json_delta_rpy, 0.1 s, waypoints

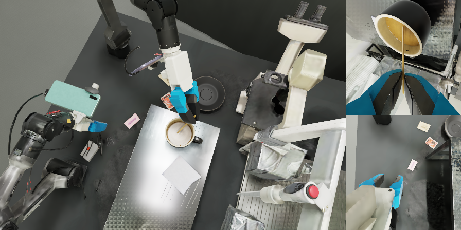R 30 -82 95, 4 33 -94, 99 -15 -1, 51. L 375 -30 276, 43 -65 -62, 42 75 -50, 2. Camera 372 -244 1014, -7 27 -96, 96 26 0

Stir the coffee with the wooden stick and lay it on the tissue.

{"right": {"position": {"x": 0.0, "y": -0.7, "z": -0.2}, "rotation": {"roll": 0.0, "pitch": 0.1, "yaw": -0.5}}, "left": {"position": {"x": -14.7, "y": -20.3, "z": 27.6}, "rotation": {"roll": 14.6, "pitch": -17.4, "yaw": -14.3}, "grip": 0.00}}
